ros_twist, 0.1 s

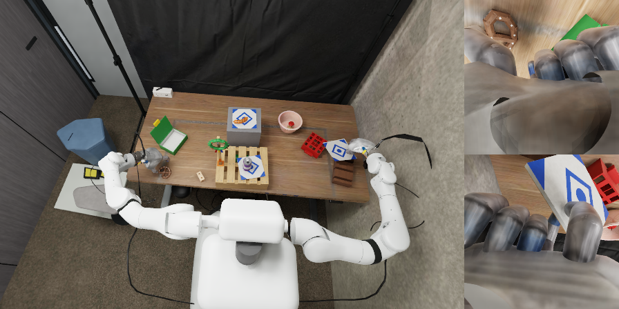R 525 -556 213, 15 31 -94, -80 60 7, 4, tips -42 -162 214, -44 -188 216, -19 -163 136, 2 -167 131, 22 -172 125. L 440 499 60, 4 5 -100, 85 -52 1, 77, tips -50 122 216, -54 217 217, -11 152 137, 10 155 132, 31 158 127. Camera -179 42 1379, 48 2 -88, 6 -100 1

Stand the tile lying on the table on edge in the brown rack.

right_twist: {linear: {x: 0.023, y: -0.049, z: -0.022}, angular: {x: -0.55, y: 0.19, z: 0.39}}
right_gripper: {position: 0.000}
right_thumb: {thumb_x: 0.000, thumb_y: 0.000, thumb_z: 0.000}
right_index: {index_x: 0.000, index_y: 0.000, index_z: 0.000}
right_middle: {middle_x: 0.000, middle_y: 0.000, middle_z: 0.000}
right_ring: {ring_x: 0.000, ring_y: 0.000, ring_z: 0.000}
right_little: {little_x: 0.000, little_y: 0.000, little_z: 0.000}
left_twist: {linear: {x: 0.000, y: 0.000, z: 0.000}, angular: {x: 0.00, y: 0.00, z: 0.00}}
left_gripper: {position: 0.078}
left_thumb: {thumb_x: 0.000, thumb_y: 0.000, thumb_z: 0.000}
left_index: {index_x: 0.000, index_y: 0.000, index_z: 0.000}
left_middle: {middle_x: 0.000, middle_y: 0.000, middle_z: 0.000}
left_ring: {ring_x: 0.000, ring_y: 0.000, ring_z: 0.000}
left_little: {little_x: 0.000, little_y: 0.000, little_z: 0.000}
